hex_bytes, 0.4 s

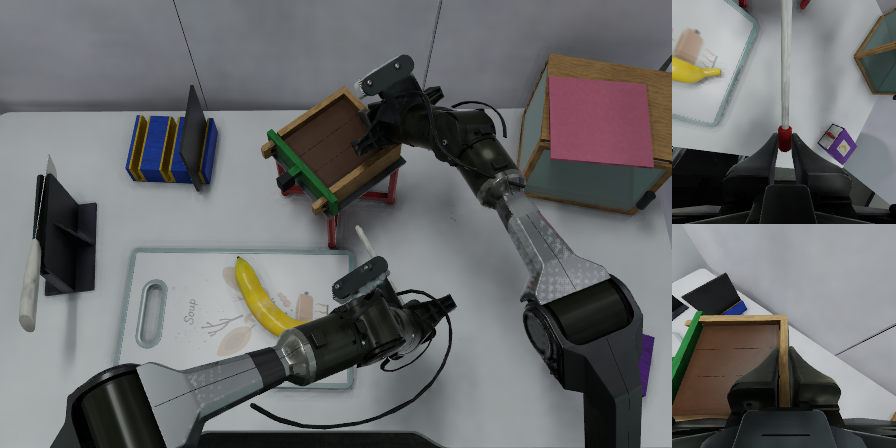R 38 809 541, -46 67 58, 78 0 63, 10. L 92 862 231, 31 92 23, 84 -38 39, 17. Camera 999, -1 91 41, 100 2 0

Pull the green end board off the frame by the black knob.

800800800800800800FFF7F46EC98B9BC736B28FFF
